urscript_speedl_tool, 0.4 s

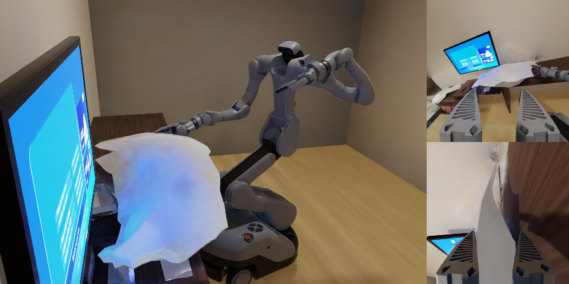R -289 686 1866, -67 18 -72, 12 98 13, 119. L 337 379 1752, -82 36 -45, -37 28 89, 119. Base. Camera 792, 0 34 94, 100 0 0

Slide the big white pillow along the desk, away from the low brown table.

speedl(in_tool([-0.002, -0.003, 0.019, 0.00, 0.00, 0.00]), a=5) # right
rq_move(1) # right
speedl(in_tool([0.000, 0.000, 0.000, 0.00, 0.00, 0.00]), a=5) # left
rq_move(3) # left
set_base([0.000, 0.000, 0.000])
